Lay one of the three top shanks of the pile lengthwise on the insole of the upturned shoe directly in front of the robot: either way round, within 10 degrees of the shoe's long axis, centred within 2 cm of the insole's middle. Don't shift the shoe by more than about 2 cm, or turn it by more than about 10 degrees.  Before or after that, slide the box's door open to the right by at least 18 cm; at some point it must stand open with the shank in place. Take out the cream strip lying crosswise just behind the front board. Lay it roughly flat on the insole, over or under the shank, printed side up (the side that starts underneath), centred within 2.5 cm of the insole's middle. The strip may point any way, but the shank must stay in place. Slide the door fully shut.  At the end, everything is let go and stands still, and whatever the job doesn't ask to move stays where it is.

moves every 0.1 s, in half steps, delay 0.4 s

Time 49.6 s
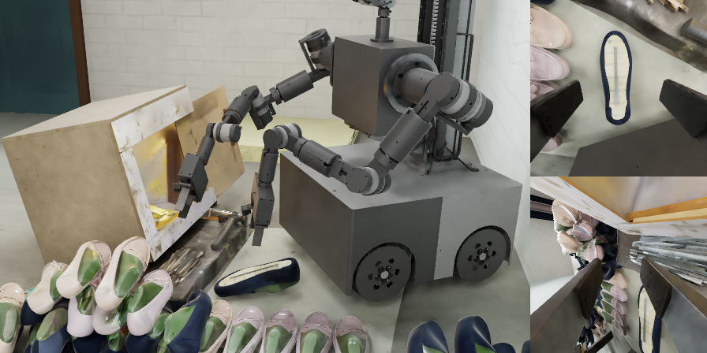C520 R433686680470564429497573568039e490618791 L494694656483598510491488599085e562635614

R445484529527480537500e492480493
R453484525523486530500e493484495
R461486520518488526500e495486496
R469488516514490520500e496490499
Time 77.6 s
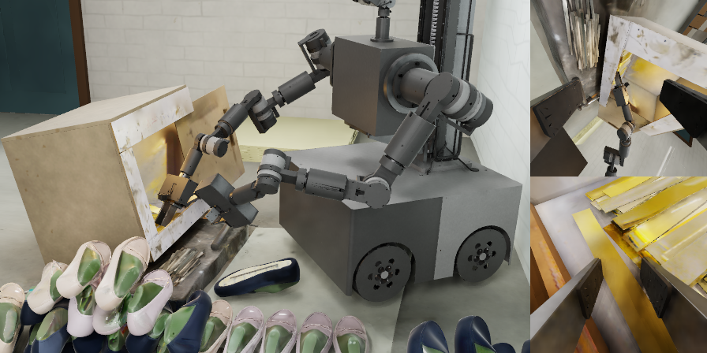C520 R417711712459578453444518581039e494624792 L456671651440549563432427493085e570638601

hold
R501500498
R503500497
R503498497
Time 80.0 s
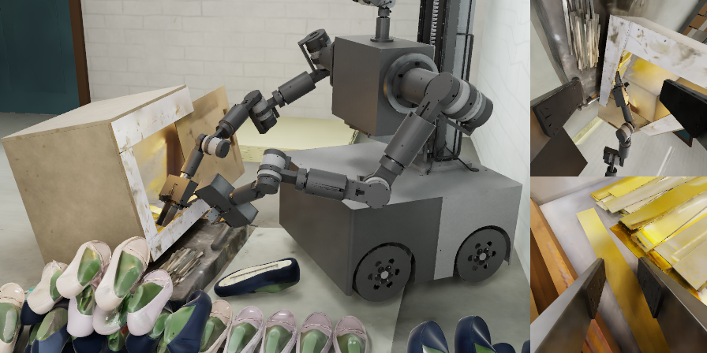C520 R417711711458579454444518581033e494624791 L456671651440549563432427493085e570638601

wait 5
R500500500503508499500
R500500500503514499500
R500502500502506501514
R498502499500502500508
R502506501e504504495
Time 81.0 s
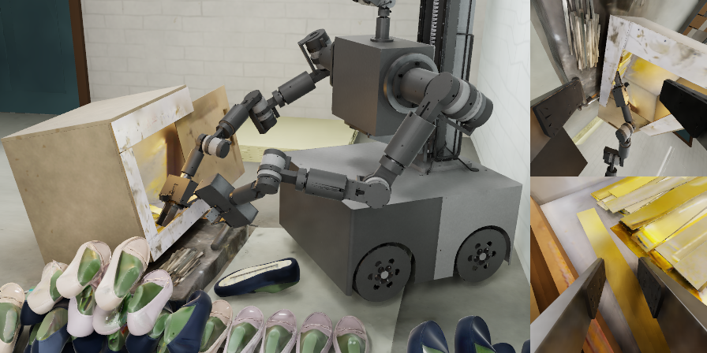C520 R417711711457579456447518583033e494624791 L456671651440549563432427493085e570638601

R503504499
hold
hold
hold
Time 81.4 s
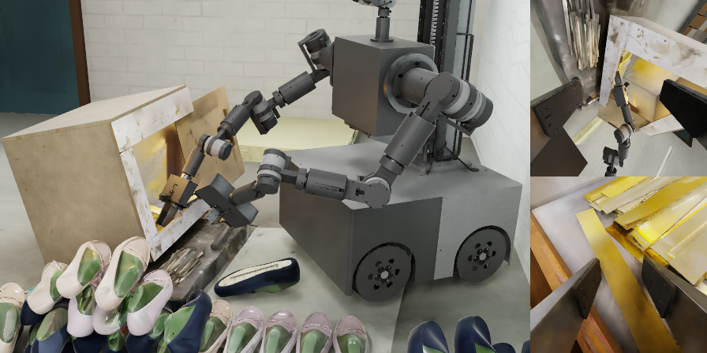C520 R417711711456579458450517585041e494624790 L456671651440549563432427493085e570638601

R501500498499496502500
R501498496496492505500
R499498496494492504500
R498502495496492505500
R497502497496494505500
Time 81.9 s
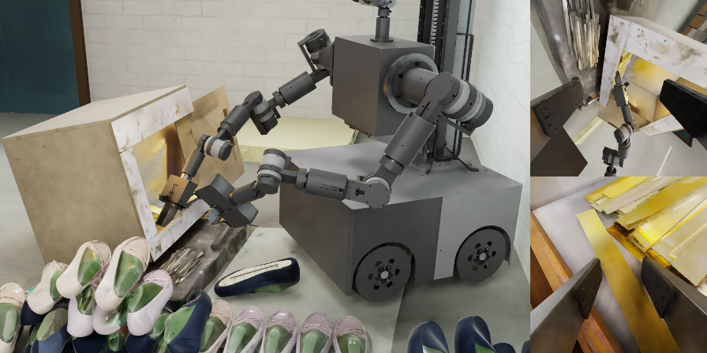C520 R417711711456579457448517584041e494625790 L456671651440549563432427493085e570638601

R498508499494494504500e503504503
R498506495494492504500
R504520495494488504500
R499506496494494504500
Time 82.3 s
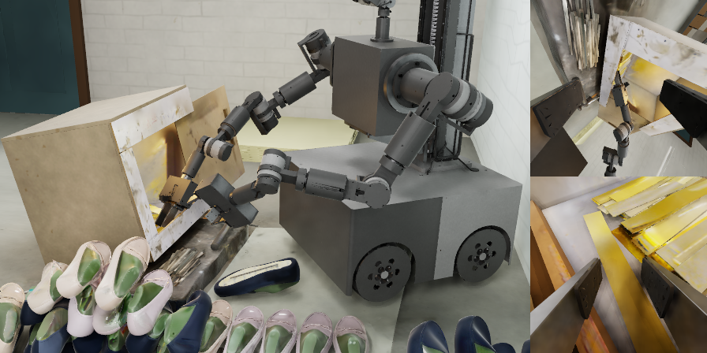C520 R417710710456575452443518580041e495625792 L456671651440549563432427493085e570638601

R508514496496490505500
R501506498e493490495
Re491488497
R502500501
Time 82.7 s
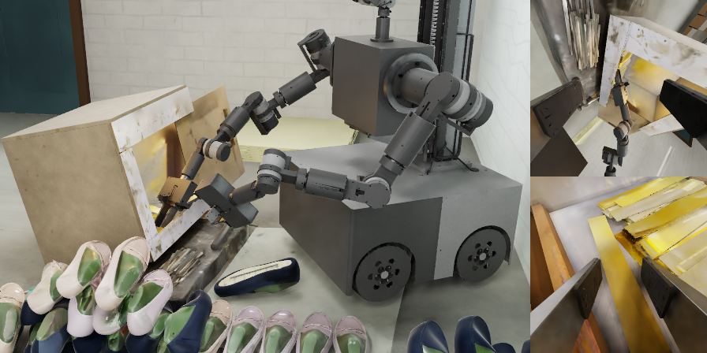C520 R416711708456572446437518576041e495625792 L456671651440549563432427493085e570638601

hold
R500500500
hold
R502500501
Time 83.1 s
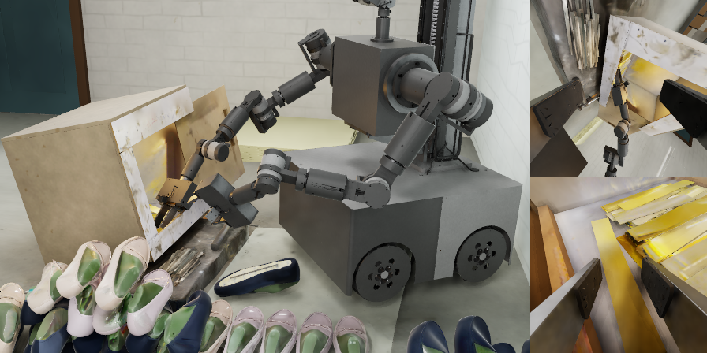C520 R415711708456570445437519575041e494624791 L456671651440549563432427493085e570638601

R501496503
R502496501
hold
hold
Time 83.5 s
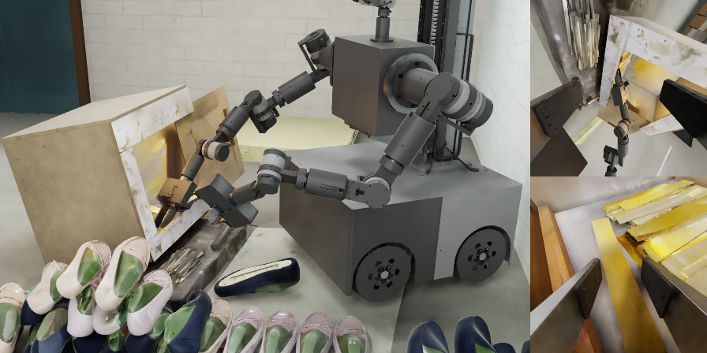C520 R415711708456570445436519575041e494624792 L456671651440549563432427493085e570638601

hold
hold
hold
hold
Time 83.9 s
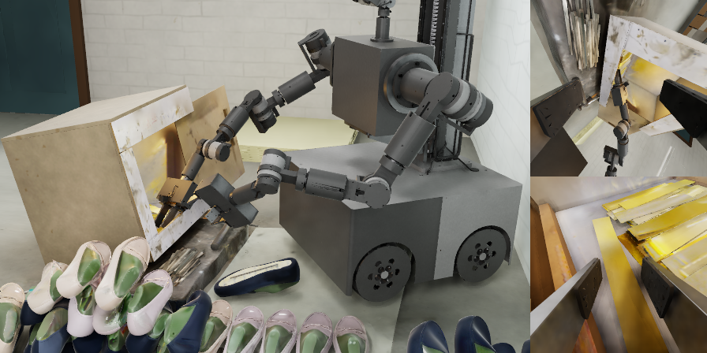C520 R416711708456571445436518575041e494624792 L456671651440549563432427493085e570638601

R500500500500500500495
R498502499500500500495
R498502499500500500491
R500500500500500500491
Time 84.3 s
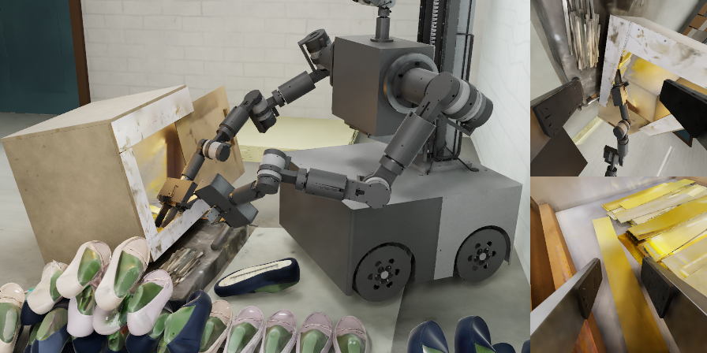C520 R416711708456571445436519575041e494624792 L456671651440549563432427493085e570638601

R499500502500500500491
R499500502500500500491
R500500500500500500491
R500500500500500500495
